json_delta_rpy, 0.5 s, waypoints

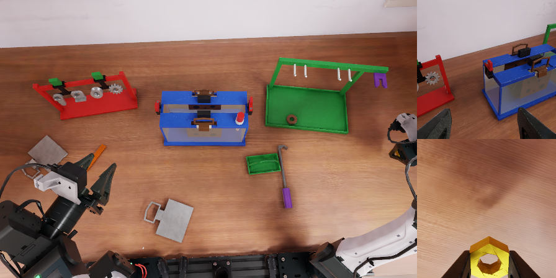R 285 -522 59, 16 6 -98, 30 -95 -1, 27. L 232 251 249, 88 -43 -20, -44 -90 -1, 50. Camera 72 27 797, 35 -1 -94, -4 -100 0

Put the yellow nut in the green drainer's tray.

{"right": {"position": {"x": 52.6, "y": 202.4, "z": 10.9}, "rotation": {"roll": -1.1, "pitch": -0.7, "yaw": 8.6}, "grip": 0.00}, "left": {"position": {"x": 0.1, "y": 0.1, "z": 0.2}, "grip": 0.54}}
